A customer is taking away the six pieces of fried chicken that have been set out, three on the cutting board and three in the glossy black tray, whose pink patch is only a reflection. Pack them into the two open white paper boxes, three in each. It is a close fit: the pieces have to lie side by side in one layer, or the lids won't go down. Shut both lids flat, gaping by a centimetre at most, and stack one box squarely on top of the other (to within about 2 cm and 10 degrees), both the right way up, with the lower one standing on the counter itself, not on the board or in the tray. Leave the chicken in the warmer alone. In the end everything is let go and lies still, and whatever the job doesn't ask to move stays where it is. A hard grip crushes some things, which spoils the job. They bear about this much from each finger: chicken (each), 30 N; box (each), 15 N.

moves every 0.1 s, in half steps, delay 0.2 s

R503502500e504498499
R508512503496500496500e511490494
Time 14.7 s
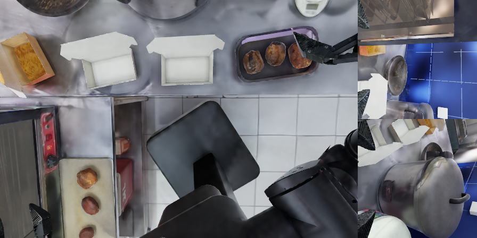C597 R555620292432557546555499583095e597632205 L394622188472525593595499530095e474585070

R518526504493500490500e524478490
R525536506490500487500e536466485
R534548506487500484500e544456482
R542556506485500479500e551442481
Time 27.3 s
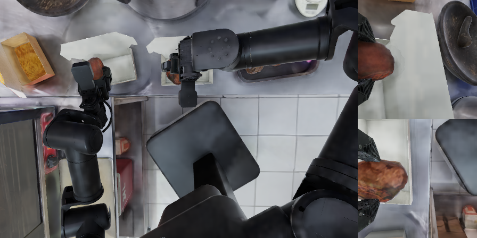C597 R490702271479598499402479497056e580600268 L413702273469574559595525519052e429646158

R497496503
R496498501
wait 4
R501508501 L499508501
R500516503 L497516500
R503520503 L494520497
R503522497 L496520499e485496496
R503524497 L497522497e483494494
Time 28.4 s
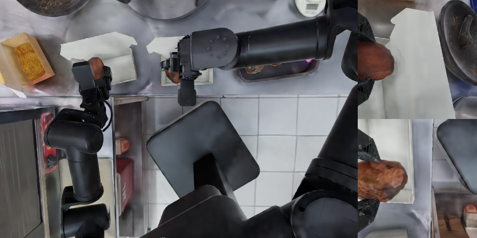C597 R489703272479598500402479497056e580600268 L413703274469574560595524519052e429646158

R503524497 L494520497
R503524497 L499520499
R501524496 L499520499
R501524496 L497520497
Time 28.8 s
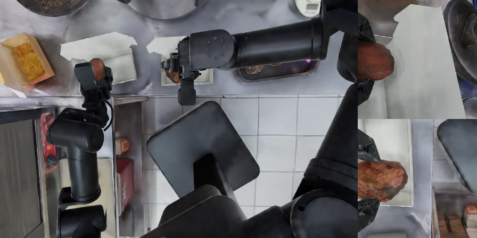C597 R489707272479598500402479497056e578602268 L413707274469574560595524519052e427645157

R501524496 L497520497
R500524497 L499522496
R500522497 L499522496e489496497
R500522497 L497524494e486494497
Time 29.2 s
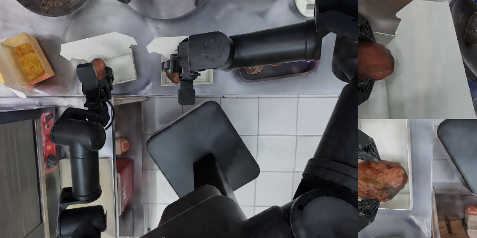C597 R488711272479598500402479497056e577604268 L412710274469574560595524519052e427645157

R499522496 L492520497
R500524494 L494518500
R499524496 L494518500
R501516496 L496512499
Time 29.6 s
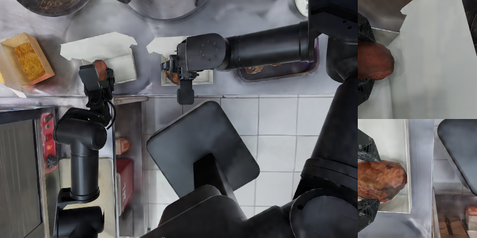C597 R488715272479598500402479497056e575605268 L412715273469574560595524519052e425645157

R501506496
R503504497
R503504497
R503502497
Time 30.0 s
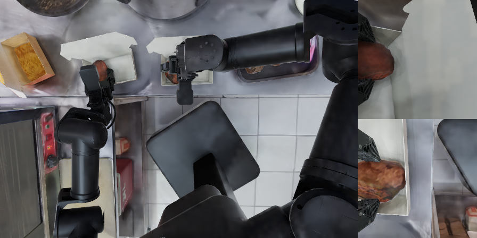C597 R487717272479598499402479497056e573607268 L411717273469574559595524519052e425645157

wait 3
R503500500500500500514 L503500500500502500514
R506500500500500500512 L507498502500502500512
R506500500500500500509 L507478502500500500509
R506500500 L510460502
R508480500 L513434504
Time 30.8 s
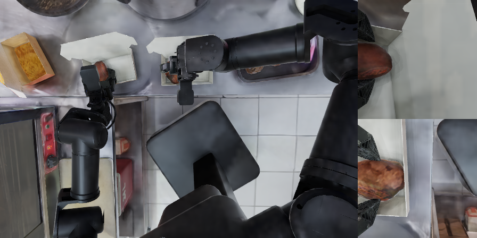C597 R488717272479598499402479497065e574606268 L411716273469574559595525518061e425645157

R508462500 L511418503
R506446506 L516422476507492502500
R504438510 L519436448511484506500
R510438510 L537472400510478504500e548528403
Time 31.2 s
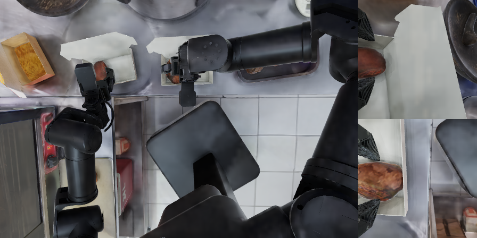C597 R489713270479598498402479496067e577604268 L413703273468574559595525520063e426645155

R515442510 L541486376511472506500e558522376
R537456509501500499500 L533500365511466503500
R556466506501498499500 L530504367511462500500
R576478504501498496500 L514508374509458497500
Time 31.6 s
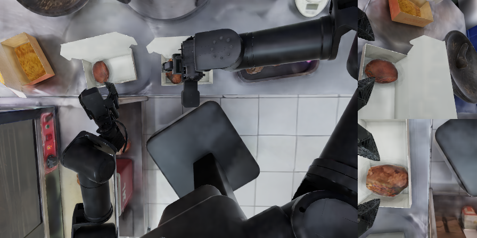C597 R493701270479598499402479496067e584597266 L418694251450564558586528543063e437649136

R589488503501498496500 L510514381507458493500
R592490503501498496500 L499514390507456490500
R595490503501498496500 L494516394506454489500
R592490503501496496500 L489516399506454489500e550480454
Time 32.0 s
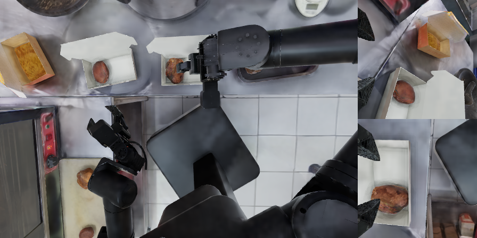C597 R507698270481598498402481493067e593591262 L418694230436561546571523567063e450648119

R593492504501498496500 L487518404504454487500e543480461
R592492508503498494500 L481518406506452486500
R595494511502496493500 L480518408507450485500
R590498515502494493500 L479518404506450486500
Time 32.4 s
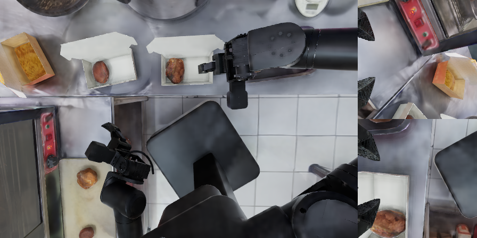C597 R525696270484599499402484489067e603583255 L414696211428565526545514588063e461644109

R592500525503494492500 L477516405506450486500
R587502529503492489500 L477516405506450486500e524484485
R586502536503490489500 L476516404506448486500e512488483
R573502538504490490500 L474516408507450487500
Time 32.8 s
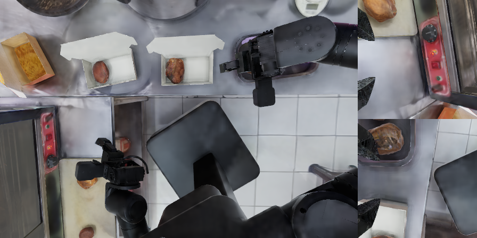C597 R543697272490599498402490483067e609578249 L410699192430571504511506599063e471640106

R567502538504492490500 L476516406507450487500
R552502530502492493500 L480512416506456489500e503492489
R542500529503494494500 L481508429504464490500e483496486
R525498520 L484506455503478494500
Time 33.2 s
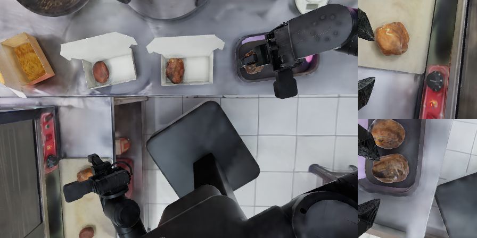C597 R560698278498600499404498474067e611576247 L405703172441579482471500596063e475638104

R515498513501498499500 L490504470500486497500
R507498510 L497502486500492497500e486500494
R501498510 L500502494e485500493
R497498506
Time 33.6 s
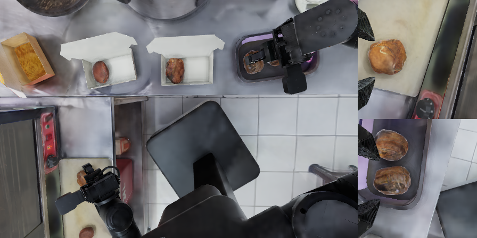C597 R563698280500600499404500472067e611576247 L403704165446581477460500592063e473638103

R497498506
R497498506
R497498506
R499498504
hold
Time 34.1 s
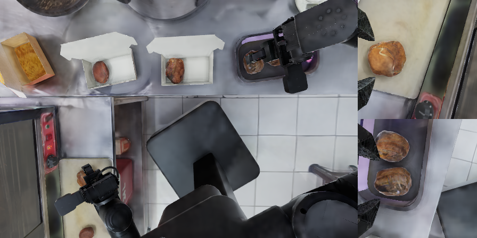C597 R564698280500600499404500472067e611576247 L403704165447581476460500591063e472638102

hold
hold
R499508499500498500508 L494504497500500500531
R499514496500496500509 L489510494500500500531
R499530487499492499507 L475518486499500501524
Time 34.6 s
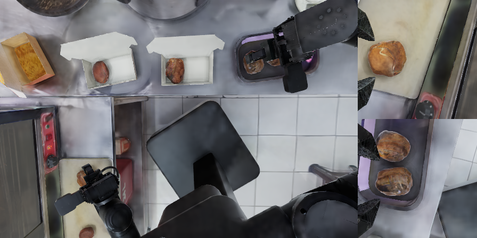C597 R563698281500600500404500471068e611576247 L403704165447581476460500592066e471638102

R500544480499488499500 L465526481499498501510e462502490
R499544482499492499500 L468526481e458502488
R503538486 L473522487
R503532492 L480522491
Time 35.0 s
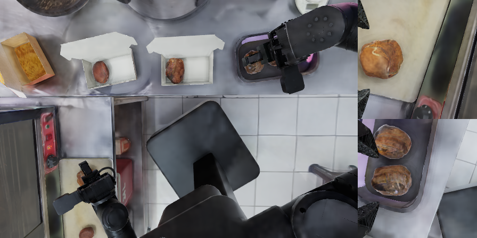C597 R562704280500600501406500466075e609578249 L398708162447581476459500591094e468638101

R504530493 L483520491
R504530493 L483520491
R503530492 L483520491e476500495
R503530492 L483520491e472500494
